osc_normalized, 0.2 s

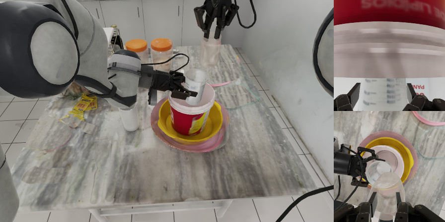R 603 -131 443, -1 3 -100, 34 -94 -3, 35. L 598 -93 233, 8 -95 -30, 100 9 -1, 78. Camera -4 0 717, 70 2 -72, 2 -100 -1

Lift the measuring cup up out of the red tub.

[-0.027, -0.120, -0.059, -0.003, -0.004, -0.027, -0.70, 0.000, 0.000, 0.000, 0.000, 0.000, 0.000, 0.14]
